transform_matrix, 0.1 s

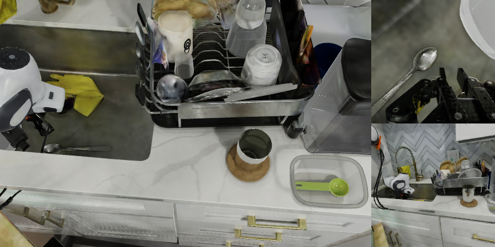R 372 347 77, -14 15 -98, 9 99 14, 26. Camera 313 -261 963, 35 29 -89, 64 -77 1
matrix: -0.987 0.089 -0.135 0.372 0.068 0.986 0.149 0.347 0.147 0.138 -0.979 0.077; gripper: 0.026

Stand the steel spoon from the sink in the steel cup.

matrix: -0.941 0.305 -0.148 0.390 0.286 0.949 0.136 0.332 0.182 0.085 -0.980 0.073
